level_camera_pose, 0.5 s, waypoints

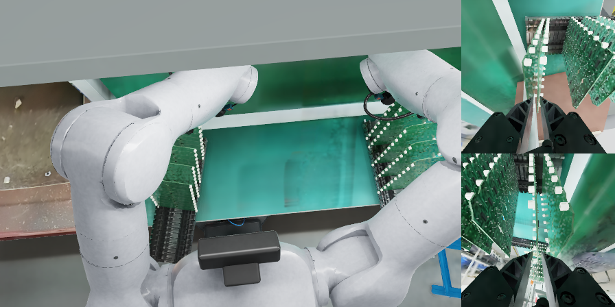R 496 825 315, 70 72 1, -15 13 98, 11. L -140 824 275, -52 85 0, -14 -8 -99, 9. Camera 1117, 0 98 21, 100 0 0
R624706329570572501485513598011 L465706319448585500486492401009

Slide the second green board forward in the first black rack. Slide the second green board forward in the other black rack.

R624710328570572501485513598011 L465709318448586499487491401008
